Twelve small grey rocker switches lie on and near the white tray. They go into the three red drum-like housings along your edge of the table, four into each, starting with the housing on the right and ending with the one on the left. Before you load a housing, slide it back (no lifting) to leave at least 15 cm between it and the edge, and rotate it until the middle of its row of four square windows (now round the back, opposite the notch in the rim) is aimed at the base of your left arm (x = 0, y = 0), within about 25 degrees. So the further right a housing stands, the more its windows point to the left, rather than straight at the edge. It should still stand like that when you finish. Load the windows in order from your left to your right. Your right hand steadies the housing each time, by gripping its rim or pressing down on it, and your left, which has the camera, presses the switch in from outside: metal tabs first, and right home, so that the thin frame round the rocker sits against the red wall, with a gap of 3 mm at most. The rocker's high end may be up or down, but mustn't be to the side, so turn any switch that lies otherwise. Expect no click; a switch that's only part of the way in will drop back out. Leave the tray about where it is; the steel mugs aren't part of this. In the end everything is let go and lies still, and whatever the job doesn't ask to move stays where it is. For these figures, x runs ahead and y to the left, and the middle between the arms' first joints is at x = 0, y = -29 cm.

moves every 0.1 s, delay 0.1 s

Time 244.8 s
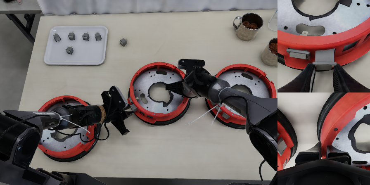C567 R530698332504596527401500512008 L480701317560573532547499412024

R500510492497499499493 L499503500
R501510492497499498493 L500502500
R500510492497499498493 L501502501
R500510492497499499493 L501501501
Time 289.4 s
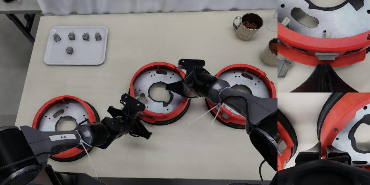C567 R530698332504596527401500512008 L487701310531584544581500442016

R500509492497499498493 L501499500504500497519
R500509492497499498493 L502498500505501496500
R500510492497499499493 L502498501505500496500
R500509492497499499493 L502498502506500496500
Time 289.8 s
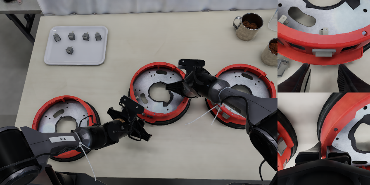C567 R530698332504596527401500512008 L487701309535582545580499440035

R500509492497499498493 L502497502506500496500
R500509492497499498493 L502497502506500496500
R500510492497499499493 L503498505504500497500
R500510492497499499493 L505498508503500498500
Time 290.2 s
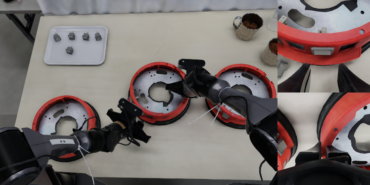C567 R530698332504596527401500512008 L487701308538579549580499440035

R500509492497499498493 L505499509
R500509492497499498493 L505499510
R500510492497499499493 L505500510
R500510492497499499493 L503500509
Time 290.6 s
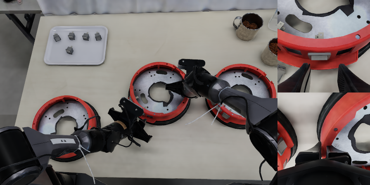C567 R530698332504596527401500512008 L489700310539578549579498439035

R500509492497499498493 L502501507
R500509492497499498493 L501501505
R500510492497499499493 L501501505
R500510492497499499493 L501501505
R500509492497499498493 L501501504
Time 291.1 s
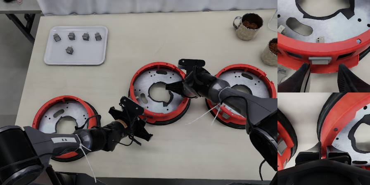C567 R530698332504596527401500512008 L489700310539578549580498440035

R500509492497499498493 L501501504
R500510492497499499493 L500501503
R500509492497499499493 L500500503
R500509492497499498493 L500499502
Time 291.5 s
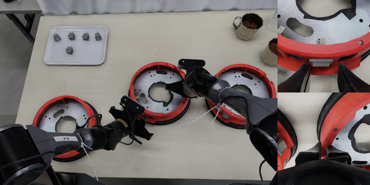C567 R530698332504596527401500512008 L489701311539578549580499440035

R500510492497499498493
R500509492497499499493
R500509492497499499493
R500510492497499498493
R500510492497499498493 L500499501
R500509492497499499493 L500499502
R500510492497499499493 L500499502500499500494
R500510492497499498493 L500499502500500500494
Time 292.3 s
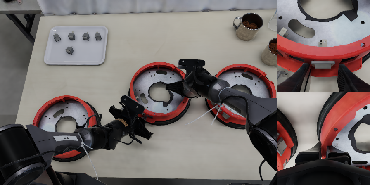C567 R530698332504596527401500512008 L489700312538578550580499440032

R500509492497499498493 L501499501500500500488
R500509492497499499493 L501499501500500500488
R500510492497499499493 L501498501500500499488
R500510492497499498493 L502498500500500499488
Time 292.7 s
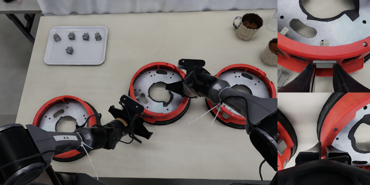C567 R530698332504596527401500512008 L489700312538578550580499440023

R500509492497499498493 L502499500500500499494
R500509492497499499493 L501499500500500500494
R500509492497499499493 L501499501500500500494
R500509492497499498493 L501499501500500500504
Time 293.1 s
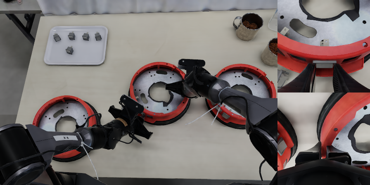C567 R530698332504596527401500512008 L489700312538578550580499441023

R500509492497499499493 L501498501
R500510492497499499493 L502498500
R500510492497499498493 L502499500
R500509492497499499493 L501499500
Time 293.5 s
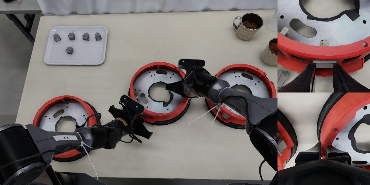C567 R530698332504596527401500512008 L489700312538578550580499441023

R500509492497499499493 L501498501
R500510492497499498493
R500510492497499498493
R500509492497499499493
R500509492497499499493
R500510492497499498493
R500509492497499499493
R500509492497499499493 L499500498501501500500
R500510492497499498493 L498500496502502500500
R500510492497499498493 L495500494
R500509492497499499493 L493500491
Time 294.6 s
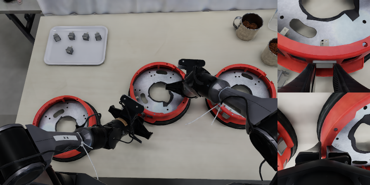C567 R530698332504596527401500512008 L488700312538577550580500440023

R500509492497499499493 L492500489
R500510492497499498493 L491500487
R500510492497499498493 L491499487
R500509492497499499493 L490499487
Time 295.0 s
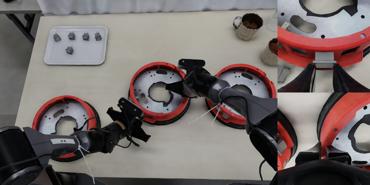C567 R530698332504596527401500512008 L487700309539577551579501439023

R500509492497499499493 L490500487
R500510492497499498493 L490500488
R500509492497499499493 L490501492500503499500
R500509492497499499493 L489501497501506499500
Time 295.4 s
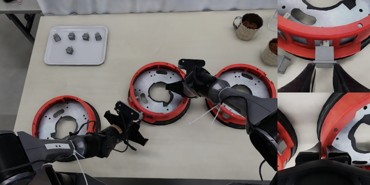C567 R530698332504596527401500512008 L485700306539577551579500439023

R500509492497499498493 L489502499502508498500
R500509492497499499493 L489501501502509498500
R500510492497499499493 L490501501502509498500
R500510492497499498493 L490501501501510498500
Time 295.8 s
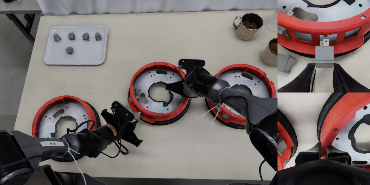C567 R530698332504596527401500512008 L482700308545575548573501431023

R500509492497499499493 L490501500501510497500
R500509491497499499493 L490501499501510497500
R500510492497499498493 L491502500501511497500
R500510492497499499493 L491504502501512497500
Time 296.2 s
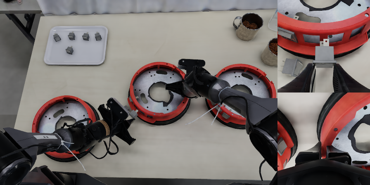C567 R530698332504596527401500512008 L479699310553572546565501424023

R500509492497499499493 L492505502500513497500
R500509492497499498493 L493506501500513498500
R500510492497499498493 L496504499499509498500
R500509492497499499493 L497503500499507498500
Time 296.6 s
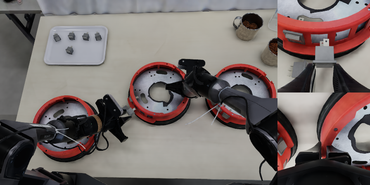C567 R530698332504596527401500512008 L477700313560569540554501416023

R500509491497499499493 L496503501499507498500
R500510492497499498493 L496504501499508497500
R500510492497499498493 L497503499499506498500
R500510491497499499493 L501503497498503499500
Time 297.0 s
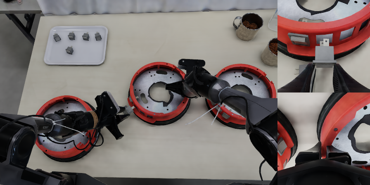C567 R530698332504596527401500512008 L476700314565567536548501412023

R500509492497499499493 L503503498
R500509492497499498493 L503503497
R500510492497499498493 L502504496
R500510492497499499493 L501504495
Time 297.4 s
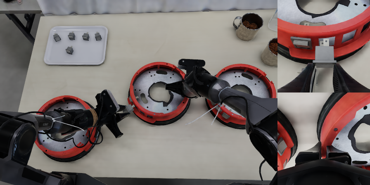C567 R530698332504596527401500512008 L476700315565567536547501412023

R500509492497499499493 L500505494
R500509492497499498493 L500504494
R500510492497499498493 L500504494
R500509492497499499493 L500504495
R500509492497499499493 L499504495
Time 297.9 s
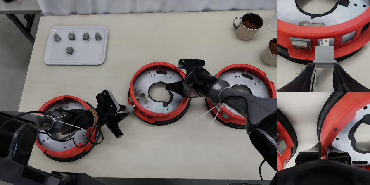C567 R530698332504596527401500512008 L477700315566567535547500412023

R500510492497499498493 L499503496
R500510492497499498493 L499502497
R500509492497499499493
R500509492497499499493
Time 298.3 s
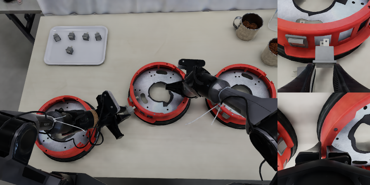C567 R530698332504596527401500512008 L477701314565568534547499412024

R500509492497499498493
R500510492497499498493
R500509492497499499493 L500500502
R500509491497499499493 L501501503
R500509492497499498493 L502501503
R500510492497499498493 L503500504
R500509492497499499493 L504498506
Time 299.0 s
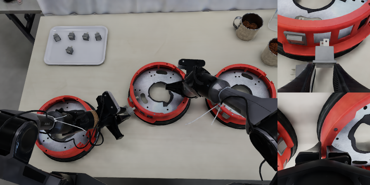C567 R530698332504596527401500512008 L477702314565568533547498412024

R500509492497499499493 L504498507
R500509492497499498493 L505498506
R500510492497499498493 L505498505
R500510492497499499493 L504497505
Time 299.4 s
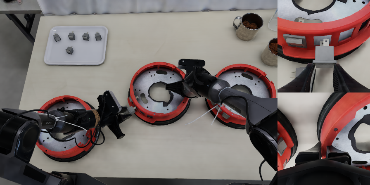C567 R530698332504596527401500512008 L478702314565568533547498412024

R500509492497499499493 L503497504
R500510492497499498493 L502498504
R500509492497499498493 L502498504
R500509492497499499493 L501497504
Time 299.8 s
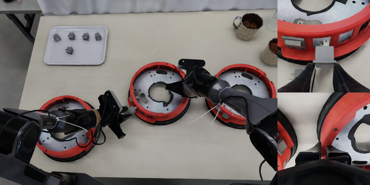C567 R530698332504596527401500512008 L478702315565568534548498412024

R500510491497499499493 L501498504
R500510492497499498493 L501498503
R500509492497499498493 L501498502
R500509492497499499493
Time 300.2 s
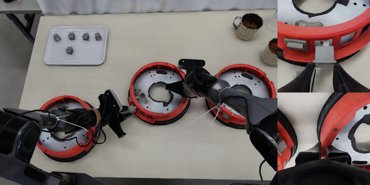C567 R530698332504596527401500512008 L478701315565568534548499412024

R500510492497499499493
R500510492497499498493
R500509492497499498493
R500509492497499499493
R500510492497499499493 L501500501
R500510491497499498493 L502499501499500499500
R500509492497499499493 L502500501
R500509492497499499493 L502501500
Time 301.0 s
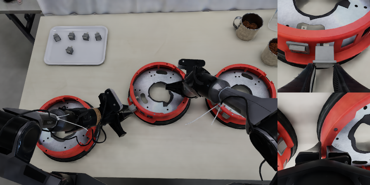C567 R530698332504596527401500512008 L479701316565567534548499412024

R500510492497499498493 L501502501
R500510492497499498493 L500503501
R500509492497499499493 L500504502
R500510492497499499493 L499504503
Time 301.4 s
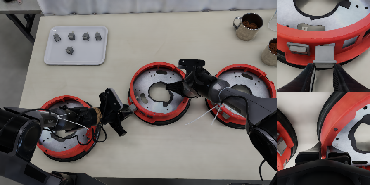C567 R530698332504596527401500512008 L479701316565568534548498412024

R500509492497499498493 L499504503
R500509492497499499493 L498504503
R500510492497499499493 L499504502
R500510492497499498493 L499503501
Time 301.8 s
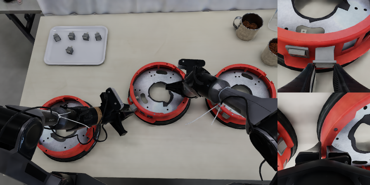C567 R530698332504596527401500512008 L480701317567567533547498412024

R500509492497499499493 L500503501
R500509492497499499493 L501502501
R500510492497499498493 L502501502
R500510492497499499493 L502501501
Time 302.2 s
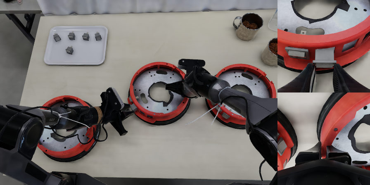C567 R530698332504596527401500512008 L481701317567567533546498411024

R500509492497499499493 L502500500498497503500
R500510492497499498493 L501500499497494504500
R500509492497499499493 L500500499496492506500
R500509492497499499493 L500499498496490506500
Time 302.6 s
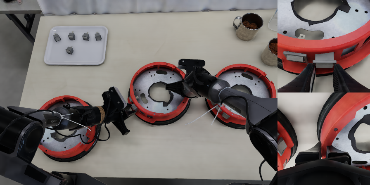C567 R530698332504596527401500512008 L482701317563570534550498413024

R500510492497499498493 L500499499495488507500
R500510492497499498493 L501499499495487507500
R500509492497499499493 L501499500496488505500
R500509491497499499493 L500499501497491503500
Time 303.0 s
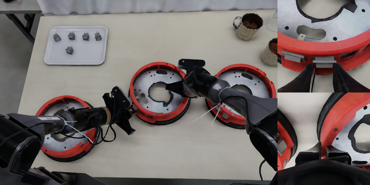C567 R530698332504596527401500512008 L483701317553576538559499419024

R500509492497499498493 L499499501498494502500
R500510492497499499493 L499499501499497501500
R500510492497499499493
R500509492497499498493
